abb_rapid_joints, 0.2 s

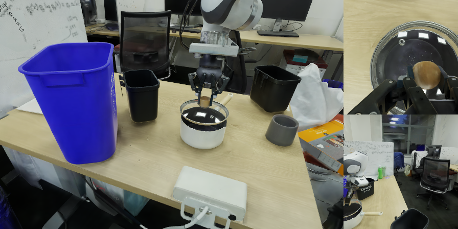R joints -14 38 14 -90 8 114 49, 641 29 146, -20 28 -94, 83 56 -1, 36. Camera 259 506 465, 64 -55 -53, -64 -77 2
MoveAbsJ [-14.4,38.0,14.1,-90.3,8.2,114.2,48.6], vmax, fine, tool0;
g_MoveTo 36.1;

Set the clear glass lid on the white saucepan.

MoveAbsJ [-14.4,38.7,14.0,-90.3,8.0,115.0,48.4], vmax, fine, tool0;
g_MoveTo 0.2;
